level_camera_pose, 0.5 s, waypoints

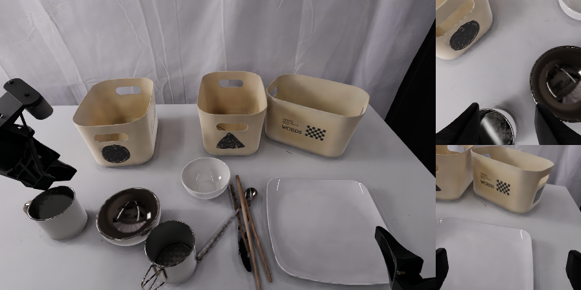R 268 304 175, -3 28 96, 99 -11 6, 100. L -274 289 299, 26 83 49, 79 12 -61, 46. Camera 469, -1 64 77, 100 2 0
R567576294497528596599489506100 L431572325526583549579512439046

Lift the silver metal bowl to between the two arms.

L441587334544590503536485408045
